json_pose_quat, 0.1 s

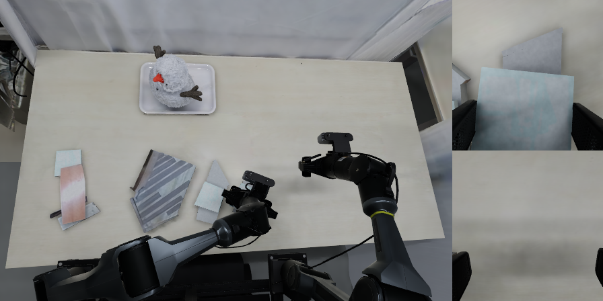R 307 -370 155, 26 1 -97, 3 -100 0, 98. L 216 -171 72, 27 -12 -95, -40 -92 0, 75. Camera 154 -1 871, 25 -13 -96, -1 -99 13
{"right": {"position": [0.307, -0.370, 0.155], "rotation": [0.003, -0.991, -0.014, -0.132], "gripper": 0.098}, "left": {"position": [0.216, -0.171, 0.072], "rotation": [0.033, 0.968, -0.203, 0.146], "gripper": 0.075}}

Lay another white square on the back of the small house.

{"right": {"gripper": 0.099}, "left": {"position": [0.211, -0.183, 0.042], "rotation": [0.031, 0.970, -0.189, 0.147], "gripper": 0.034}}
